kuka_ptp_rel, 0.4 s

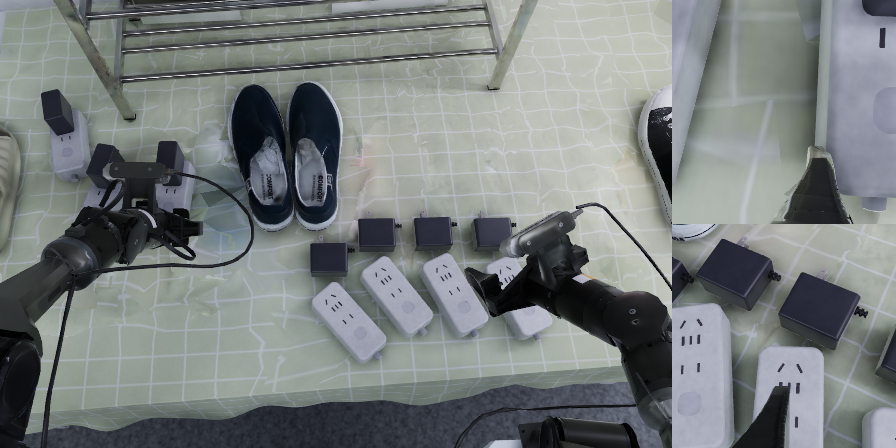R joints -10 54 -22 52 36 -72, 236 -242 121, 61 33 -72, 44 -90 -4, 84. L joints -11 98 -47 7 16 -15, 362 233 28, 43 -4 -90, -9 -100 0, 50. Camera -3 -6 854, 39 -2 -92, -7 -100 0

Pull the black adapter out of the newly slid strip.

R: PTP_REL {A1 22.60, A2 0.17, A3 2.45, A4 -2.11, A5 -14.45, A6 12.84}
R: GRIP(84.0)
L: PTP_REL {A1 -0.39, A2 -1.08, A3 1.31, A4 -0.46, A5 -0.37, A6 0.75}
L: GRIP(47.9)
